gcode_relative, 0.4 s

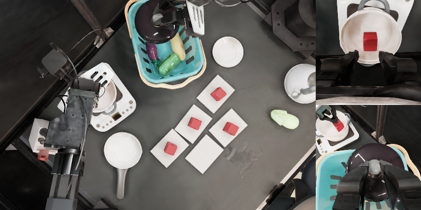R 297 -110 210, 49 60 -63, 77 -64 0, 25. L 323 133 115, 26 -2 -97, 5 100 0, 47. Camera 153 60 781, 0 -2 -100, -74 -67 1

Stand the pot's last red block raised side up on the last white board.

T1 G91 G1 X0.0 Y0.0 Z0.0 A0.0 B0.0 C0.0 S0.0
T2 G91 G1 X0.0 Y-0.1 Z-0.6 A0.0 B0.0 C0.0 S48.1
